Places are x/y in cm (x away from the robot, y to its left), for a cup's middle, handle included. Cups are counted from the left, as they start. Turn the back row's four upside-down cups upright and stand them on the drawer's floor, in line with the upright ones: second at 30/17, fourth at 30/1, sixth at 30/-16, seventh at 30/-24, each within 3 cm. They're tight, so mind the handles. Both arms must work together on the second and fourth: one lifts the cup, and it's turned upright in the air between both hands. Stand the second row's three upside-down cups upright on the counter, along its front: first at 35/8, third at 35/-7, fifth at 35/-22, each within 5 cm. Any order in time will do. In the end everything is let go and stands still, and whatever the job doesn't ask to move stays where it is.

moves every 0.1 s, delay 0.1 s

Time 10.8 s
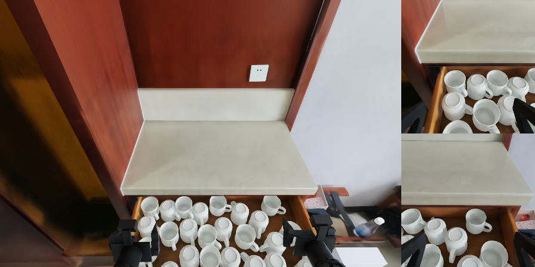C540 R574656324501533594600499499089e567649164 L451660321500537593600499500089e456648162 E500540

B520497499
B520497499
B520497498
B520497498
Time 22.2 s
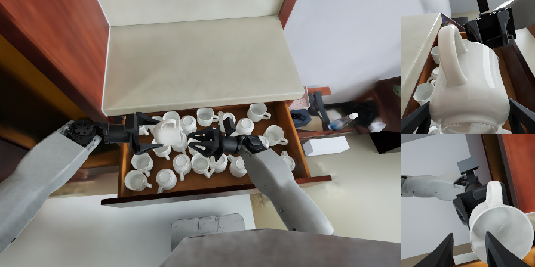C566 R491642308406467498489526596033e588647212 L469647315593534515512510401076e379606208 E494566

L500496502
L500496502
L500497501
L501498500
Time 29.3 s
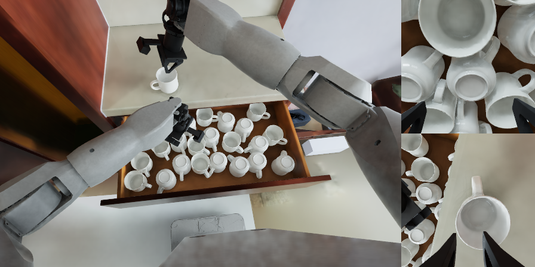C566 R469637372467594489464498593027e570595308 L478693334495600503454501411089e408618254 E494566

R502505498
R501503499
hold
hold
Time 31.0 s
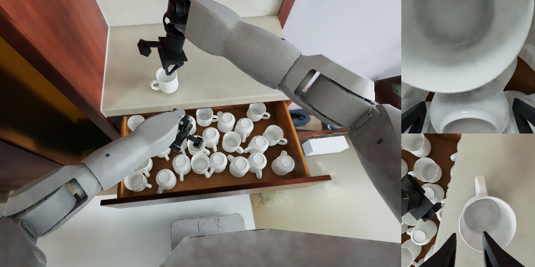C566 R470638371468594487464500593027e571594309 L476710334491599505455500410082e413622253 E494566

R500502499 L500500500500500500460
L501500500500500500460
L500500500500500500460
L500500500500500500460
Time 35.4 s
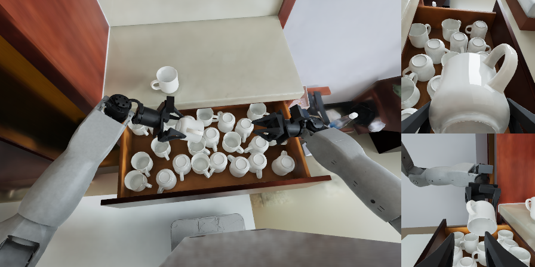C566 R541643317404473492489507599031e634627228 L487653323586552498506486401072e402626223 E494566

R440500488498501506500e463525492 L510480490489491475490
R436492496500501505500 L508473493489489471490
R441493494500499504500 L509484490489491476490
R462496498 L508490490492494483490
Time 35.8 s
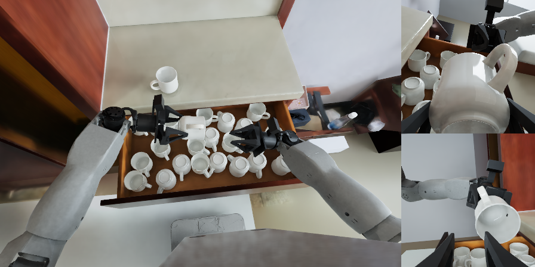C566 R521645311406466493489509599031e623634223 L490646320597524504512470405072e408632214 E494566

R477496502 L506490494495496488490
R489498502 L502492499498498494490
R495499501 L500492501500499497490
R497500500 L499494502
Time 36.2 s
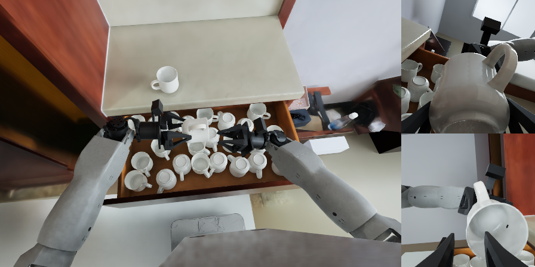C566 R513644311406465493489508599031e618637224 L492645318599511508512462408072e413635208 E494566

R497500500 L499494501
R498500500 L500495500
L500495500
L499496500
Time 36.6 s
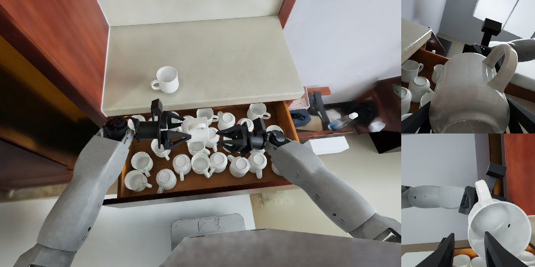C566 R513644311407465493489509599031e618637224 L492644318599511508512462408072e413635208 E494566

L499498500
hold
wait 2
R492500500500500499500
R484500500
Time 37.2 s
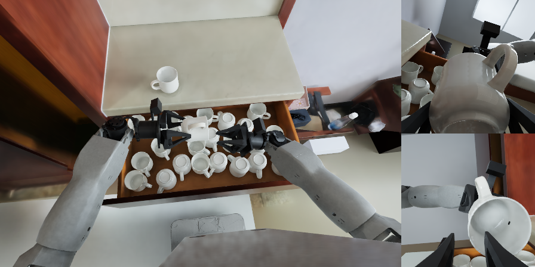C566 R512644311406465493489509599031e617637224 L492643318599510508512462408072e413635208 E494566

R477497499500499499500
R474494499
R479493499
R484493499
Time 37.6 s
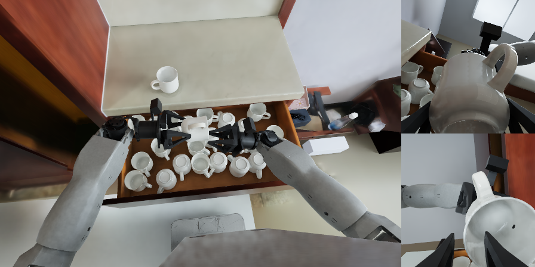C566 R506644311406467493489510599031e614638225 L492643318599510508512462408072e413635208 E494566

R490496499
R493498499
R496498499500499499469
R498499499500499499469
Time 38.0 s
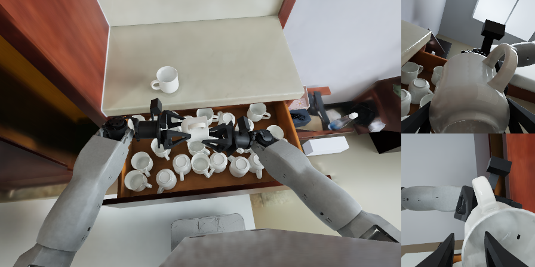C566 R501642311406467493489510599031e612639226 L492643318599510508512462408072e413635208 E494566

R500499500501500500482
R501500500501500500491
R501500499501500500491
R501500499501500500491
L501500500500501500518
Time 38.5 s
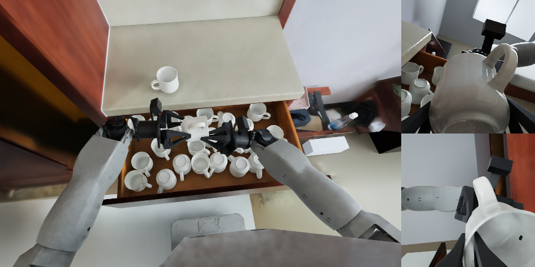C566 R500642310406467492488511599009e612639226 L492643318599510509512463408072e413635208 E494566

L501501500500500500518
L500500500500500500517
L499504502
R500498501 L499504501
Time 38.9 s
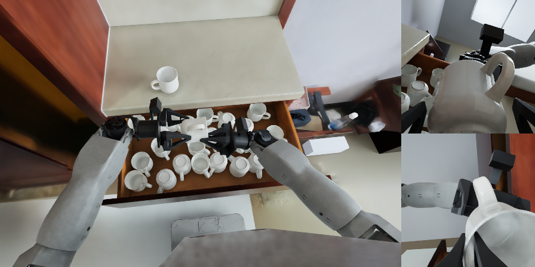C566 R500643310405468492488510599009e612639226 L492642318599509508510463408089e413635208 E494566

L500503501
L500503500
R508499502 L489502499
R515499504 L478501497
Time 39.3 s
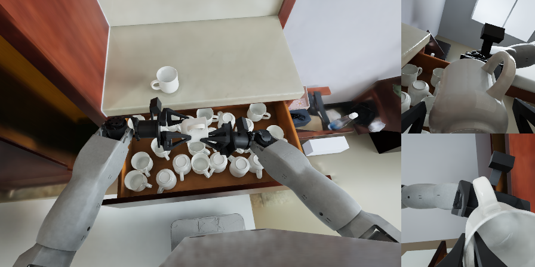C566 R500642310406468492488510599009e612639227 L492642318599509508511463408089e412635208 E494566

R523499514502499492491 L463502496500501502500
R525500523504498485491 L452504496501502504500
R518496534507496478491 L467504498501501504500
R509491533507498483491 L486502500
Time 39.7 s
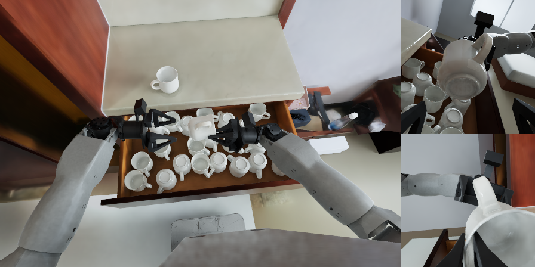C566 R507643314403481488486510599009e618636231 L478643317599512506510464407089e407632207 E494566

R502489534508497482491
R499492524506497485491 L505501498
R500498526505496481491 L502509501502505512500
R501494527505497485491e499490531 L500508502503505513500
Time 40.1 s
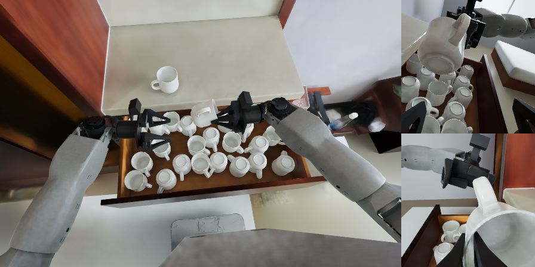C566 R508642325401505484484505599009e622630245 L477644316599515506511464407089e404630207 E494566

R502493533507497482491e497488537 L497509507505508521500
R501493531506498484491 L493502508504504514500
R498493530506497483491 L506509509505507519500
R498493529506497484491 L508506507504505513500
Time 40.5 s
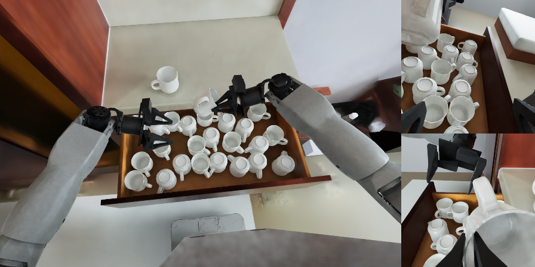C566 R508640335406529481480503598009e622625257 L477649317593538498510471405089e399626214 E494566

R498492533506497483491 L518512508505507519500
R498490532506498484491 L511504509504505514500
R497490534507498483491 L517507511505506517500
R497490531506497484491 L514503511504505514500
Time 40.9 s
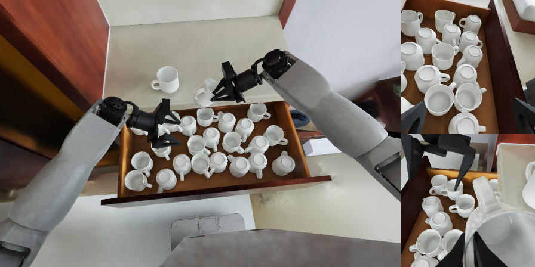C566 R508640345417552479476501597009e619619271 L483654319582557493508477403089e398624223 E494566

R498491533506497483491 L520508510504507518500
R498491533506498484491 L518503511504506514500
R498492535507498483491 L524509515506508522500
R498493532507498484491 L517503512505506514500
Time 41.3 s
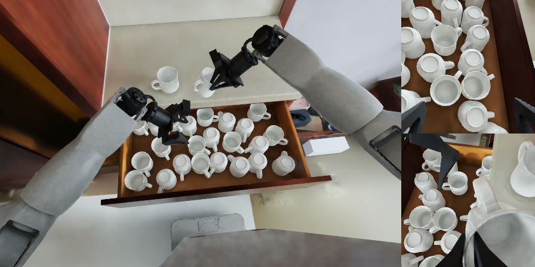C566 R508639355433571479471501596009e614610285 L490659321565575489504482402089e400622234 E494566

R498494542509497477491 L523509516506508522500e517493545
R498507548509495473491 L530513520507510528500
R498519554511495470491e453464546 L538518525509513535500e537482576
R497529543509497478491e461479530 L545519529510515539500e550476588
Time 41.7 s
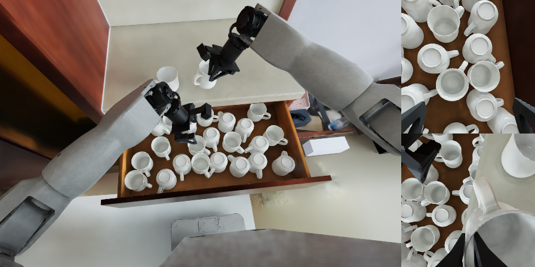C566 R508642366455587482466502594009e606602296 L497664324542590487497487401089e405620247 E494566

R496533526505498488491e473494514 L547523535512516544500e563468597
R498524510502500497491 L546536538512517546500e576468595
R501517500 L546548542513518548500e591469592
R504509501 L537554539512515540500e584479570
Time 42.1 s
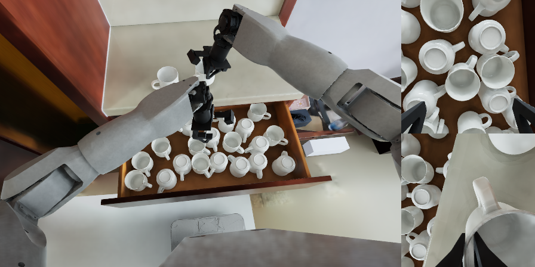C566 R506652374469594487463501593009e597598303 L507672328512599488488490401089e417616265 E494566

R503503504 L528556535511513532500e574490549
R502499505501501499519 L517548529509509522500e557497530
R502499505501501499519 L509538521506505513500e539502514
R502499505501501500517 L505522511502502505500
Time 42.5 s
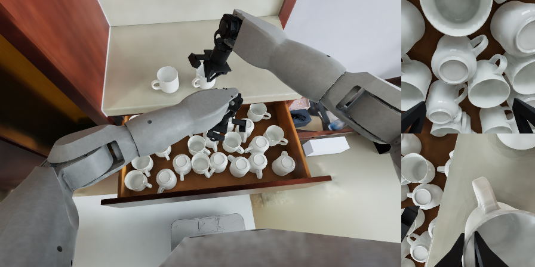C566 R506654374469594486463501593010e597599302 L514686335484599496480493402089e434613278 E494566

R503501503 L499510505
R503487502 L495506505
R503471502e508484508 L497502503
R503462503e510480509
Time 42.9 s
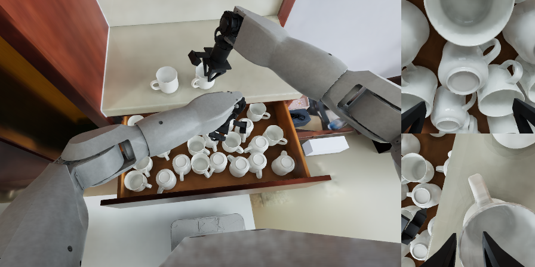C566 R506652375469594487463501593026e597599302 L515693338479598499478494403089e440614279 E494566

R503459506
R503476505
R502494501
R501505498
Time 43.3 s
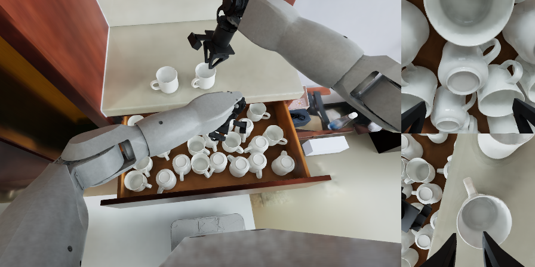C566 R507637377468594489463498593026e600592306 L515693338479598499478494403089e440614279 E494566

R501507497
R501504498
R500502499
hold
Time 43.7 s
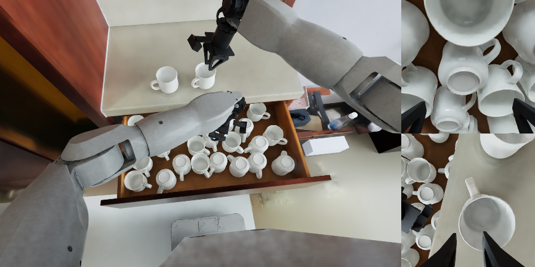C566 R507638376468594488463499593026e600592305 L515693338480598499478494403089e440614279 E494566

hold
L497508502503496500500
L495514504506493501500
L494523501505494501500
L494527498502497501500
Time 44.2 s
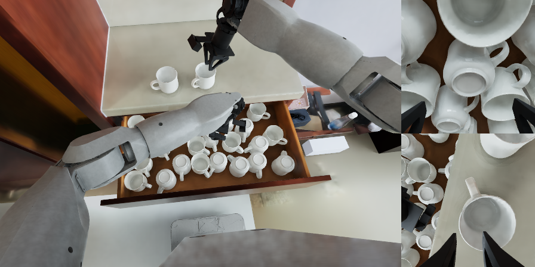C566 R507638376468594488463499593026e600592305 L515694340480598502483499402089e440615278 E494566

L497527497
Re504493503 L498524499e513518484
Re504492503 L502520500e514518484
R502498503 L503521496
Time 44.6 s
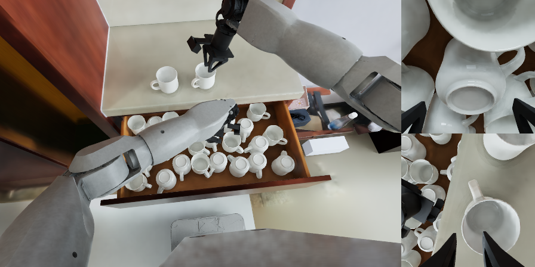C566 R506640374469594486463501593026e600591306 L511704342479598504486501401089e442620273 E494566

R502494505 L502519493
R501499502 L501514499
R500503499 L501506501500500500460
R499503498 L502502501500500499460e504505495
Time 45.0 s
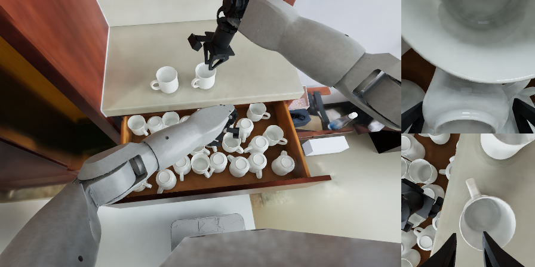C566 R507638376468594487464500593026e601590306 L511711340478598503486500401089e446624270 E494566

R500502499 L502500500500500499460e502504496
L502501499500501500460
L502500499500501501460
L502500500500500500460
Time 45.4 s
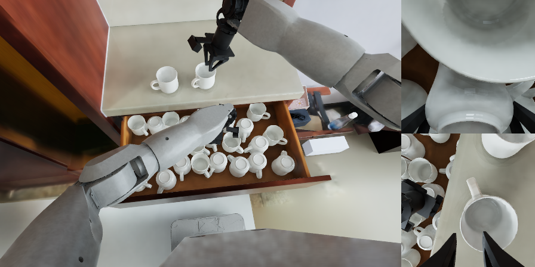C566 R507639376468594488463500593026e601590306 L511711340479598503486500401075e446625269 E494566

L500491502501500500490
L499483504503500500490
L500476504504500500490
Re503494503 L501472506505500500490e489500497
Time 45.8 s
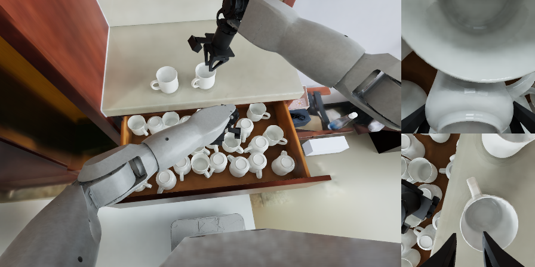C566 R507639376469594488463500593026e601590306 L513708339480598504485501401075e445624269 E494566

R507502493497503503500e514499496 L499470505506500500490e488501496
R515502487495505506500 L501470502506500499490
R528505477492508512500 L500472496504500500490
R538512467489510514500 L497471498504500500490
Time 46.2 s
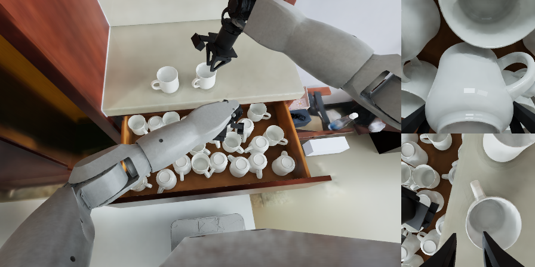C566 R509636373461591486467501595026e607591303 L514697339480598510485507401075e441624269 E494566

R545517461486510514500 L497468503505500500490e488497499
R537517469489508510500 L497478505504500500490e495502496
R531513472490507511500 L498483500503499501490
R522505476492506510500 L499493495
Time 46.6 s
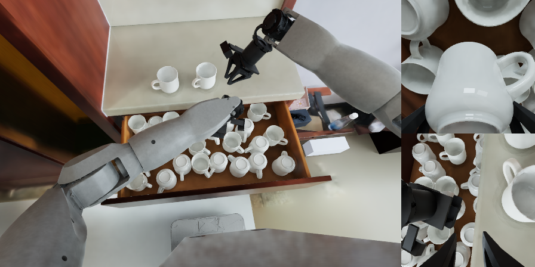C566 R524640362443580479479511597026e624597290 L512687340479597514486511402075e436622269 E494566

R525504472491506512505 L503480492502502493490
R526507476492507510505 L501481501504501492490e490508485
R530509472491507511500 L500473496504502489490e485511478
R527509474492507510500 L496489495502501494490
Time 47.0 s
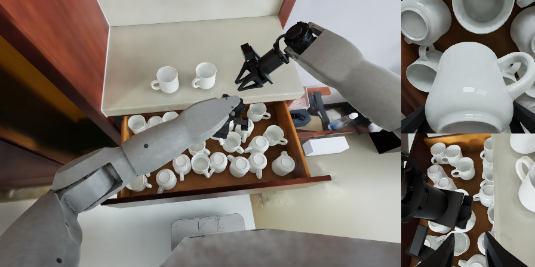C566 R532638354429567477486518597030e634601278 L514679338488598517485516402075e433624265 E494566

R527508471490507511500 L504486485502503484490
R527507475491507510500 L502491494502502487490
R529507473490507511500 L506481491504503479490e491521457
R527506475491506511500 L503490491502503486490e497518466
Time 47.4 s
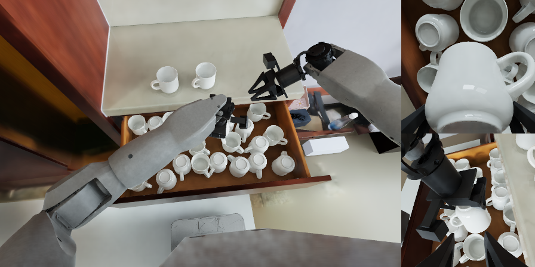C566 R542639345418552478492527596030e644601265 L516674335505598520486521403075e429628256 E494566

R528507473491507511500e520501463 L506483489504503477490e495522452
R527507475491507510500e518500464 L505492487502503484490
R528505473490508512500 L507488485502504479490e495514461
R529508471489508512500 L504490492502503486490
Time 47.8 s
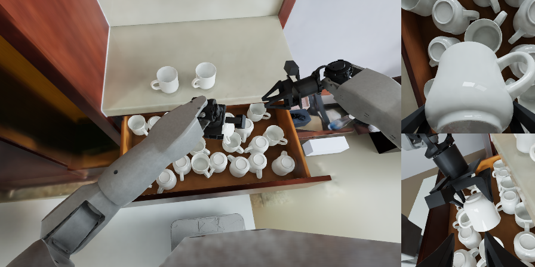C566 R552637338409537482495536593030e651600253 L518669332529593523488527405075e427634243 E494566

R531509471489508512500 L505482492504503479490
R529508473489507512500 L506489493503503486490
R528505474489507512500 L506484490503503479490
R527504475490507512500 L505491491502502487490
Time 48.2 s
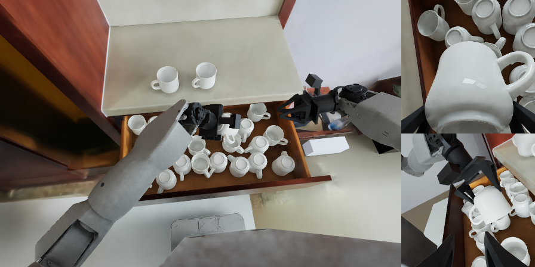C566 R563638329402518488498547588030e659597241 L519664330551582525491534406075e426637232 E494566

R525506474490508512500 L506483491503502480490
R521507476490507511500 L506490492502503487490
R519506475489507512500 L507482491503503479490
R519504478490507512500e506495476 L505490494502502487490
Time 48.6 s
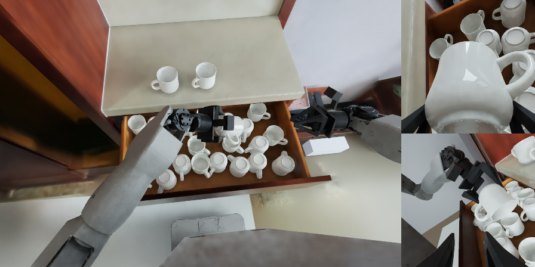C566 R572638321400500497498558582030e663592231 L521658328570567525496538408075e426639223 E494566

R501505477488510515500e500506473 L506484493503502480490
R482507476484513519500 L509480490504504474490
R454508482487508515500 L510474489504504469490
R436510489493502508500 L509482487503504475490
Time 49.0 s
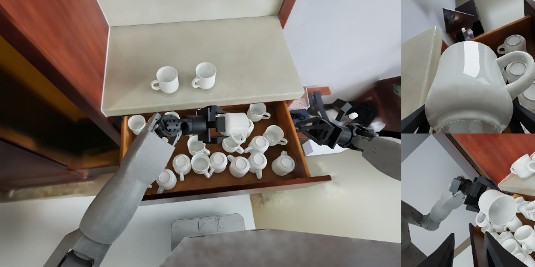C566 R575636317402483511497567574030e664592224 L523651325586546524503542410075e427641217 E494566

R439499504499500504500 L508487491502503482490
R451489512502501503500 L506487496502502487490
R468494509 L501492501502500494490
R478499504e486518500 L500495502
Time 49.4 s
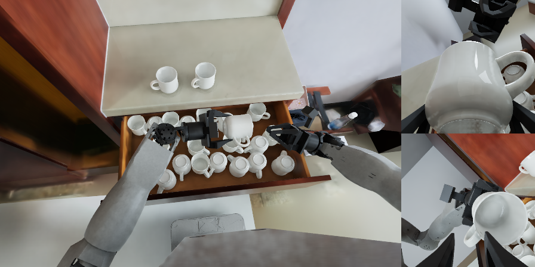C566 R551638315404476515493571570030e655606222 L526647321596521520510543410075e431643210 E494566

R489501501e491512498 L500496501
R494502499 L500496501
R498503498 L500496501
R499503498 L500497501
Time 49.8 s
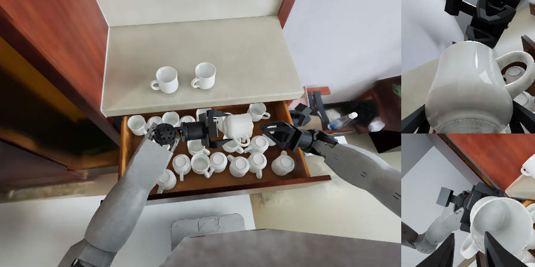C566 R547638316404476515493571570030e652610222 L526646321596520521510543410075e432643210 E494566

R499503498 L500498501
R499502498
R499502499
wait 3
R492500501500499500500
R483499502500498499500
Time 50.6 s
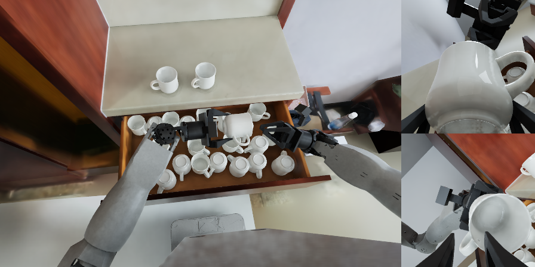C566 R547638316404476515493571570030e652610223 L526646321596519521511544411075e432643210 E494566

R475497503
R473494505502499500500
R476493504
R480494503
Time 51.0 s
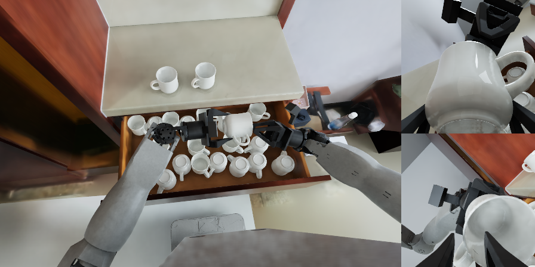C566 R539638317403478514493571570030e649614224 L526646321596519521511544411075e432643210 E494566

R487495502
R491496501
R495498501500500500469
R498499500500500500469
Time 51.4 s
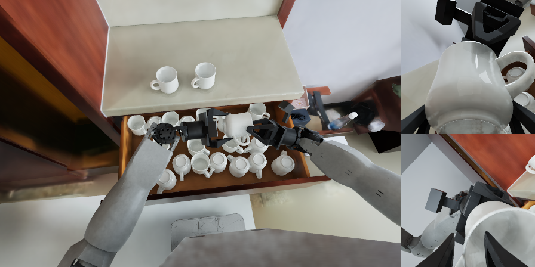C566 R534637317403478513493571570024e647616225 L526645321596519521511544411075e432643210 E494566

R499499500500499500482
R499500500500500500491
R499500500500500500491
R499500500500500500491
R499500501 L500501500500500500516
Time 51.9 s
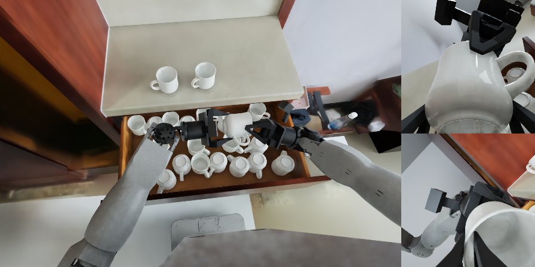C566 R534637317403478513493571570009e647616226 L526645321596519521511543411075e432643210 E494566

L500501500500500500516
L500501500500500500515
R500497499 L500503498
R500497499 L501502498
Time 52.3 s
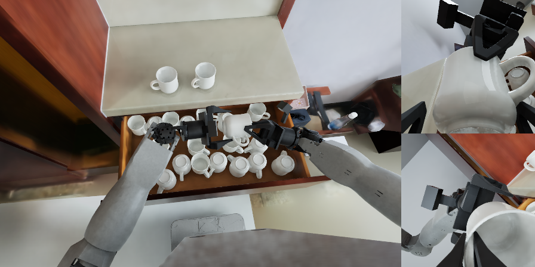C566 R534638317403480513494572570008e647616226 L526645322596519521511544411089e432643210 E494566

R500498499 L500502499
L500502499
R508499502 L490501497
R516499504 L481500495
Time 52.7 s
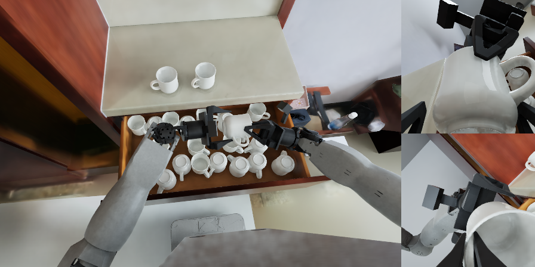C566 R534638317403479512493571570008e647616226 L526645322596518521511544411089e431643210 E494566

R523500513504497494492 L466500494500500501500
R527501520507495488492 L455504493500500503500
R520497529511492485492e506488528 L444510496500500512481
R511491529511493488492e500494527 L463510498500500511481
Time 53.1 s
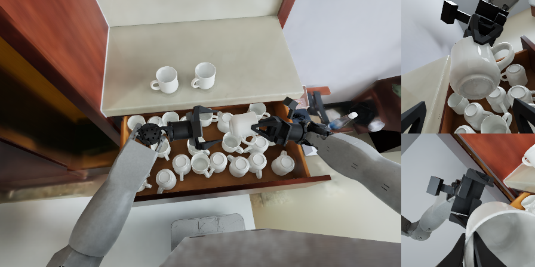C566 R541639320401488505495568574008e649612230 L514643320596520521511544411085e424640207 E494566

R503491529511493488492 L459510502500500515489
R500493523509493489492 L474506502500500509500
R500495526509493487492 L471513504501500519482
R500493526509494488492 L479512505501500515481
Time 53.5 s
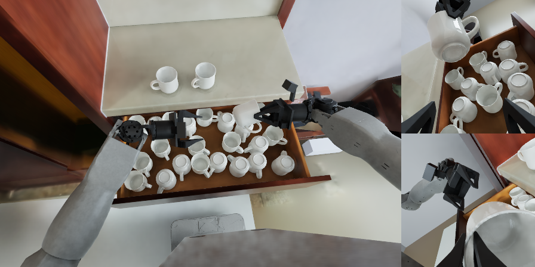C566 R542638328400505493497558582008e649610241 L500647320591536521503545411065e414636207 E494566

R499492528511493488492 L473515507501501521489
R498491526510493489492 L481510505500500514500
R498492528510493488492 L477514509501500522483
R499492527510493489492 L485509507500500515483
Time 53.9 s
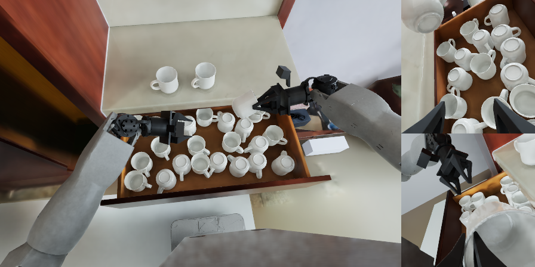C566 R541637336404524483497547588008e646607252 L492653322579557521492544411046e407632211 E494566

R499492530511493488492 L479513511501500521490
R498492528510494488492 L484507510501499514500
R498492529511493487492 L478514511501500522488
R498492527510494489492 L484509508501499514488
